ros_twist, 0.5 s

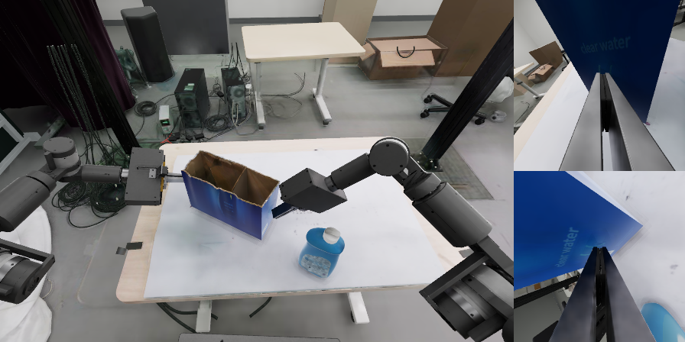R 497 -40 104, -3 70 -71, 25 -69 -68, 0. L 607 217 103, 20 -94 -28, -95 -11 -29, 0. Base. Head 2 48. Camera 149 3 655, 67 2 -74, 3 -100 0

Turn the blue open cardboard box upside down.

right_twist: {linear: {x: 0.000, y: 0.026, z: 0.129}, angular: {x: 0.12, y: -0.02, z: -0.06}}
right_gripper: {position: 0.000}
left_twist: {linear: {x: -0.004, y: 0.027, z: 0.118}, angular: {x: -0.03, y: 0.04, z: -0.03}}
left_gripper: {position: 0.000}
cmd_vel: {linear: {x: 0.000, y: 0.000}, angular: {z: 0.000}}
head: {pan: 0.00, tilt: 0.00}
